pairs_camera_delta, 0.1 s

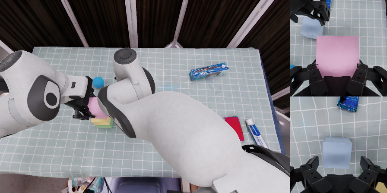R -70 -3 788, -3 36 93, -14 92 -36, 85. L -206 44 656, 32 38 87, -4 92 -39, 58. Camera 842, 1 -36 -93

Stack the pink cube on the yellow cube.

R: position x=-5 y=-10 z=+1 rotation rx=+0.0 ry=+2.1 rz=+0.9 grip=-1 | L: position x=-7 y=+6 z=+6 rotation rx=+1.5 ry=+0.3 rz=-0.7 grip=-40
